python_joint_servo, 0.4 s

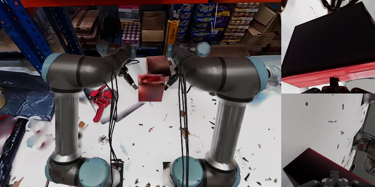R joints -92 -126 -86 -112 131 -89, 478 -155 99, -59 67 -44, -58 3 81, 0. L joints 79 -46 78 -56 -137 266, 487 25 100, -74 -61 -28, -37 1 93, 0. Camera -103 -7 950, 54 0 -84, -2 -100 -1
right.servo_j([-1.602, -2.197, -1.504, -1.951, 2.281, -1.558])
right.gripper.move(0.000)
left.servo_j([1.387, -0.805, 1.360, -0.985, -2.400, 4.636])
left.gripper.move(0.000)

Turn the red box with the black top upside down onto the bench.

right.servo_j([-1.615, -2.204, -1.499, -1.959, 2.273, -1.566])
left.servo_j([1.397, -0.802, 1.357, -0.980, -2.391, 4.643])
